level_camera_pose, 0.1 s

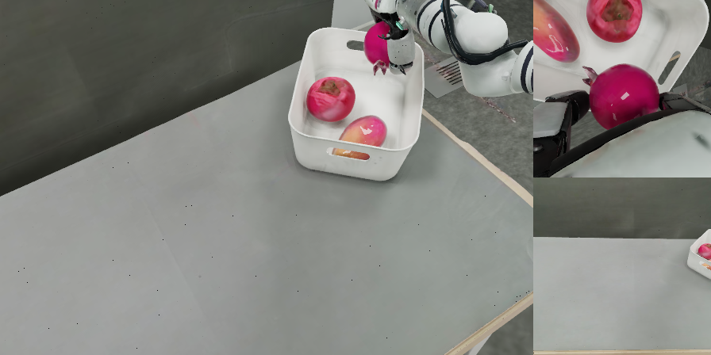R 203 596 753, 9 97 24, -20 -22 96, 75, tips 10 21 158, 10 122 166, -3 67 86, -21 69 81, -40 70 71. Camera 752, 0 78 62, 100 1 0
R551649438509597524480478596075t500500500i500500500m500500500r500500500l500500500

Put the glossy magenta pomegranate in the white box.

R552661441512596523482479596032
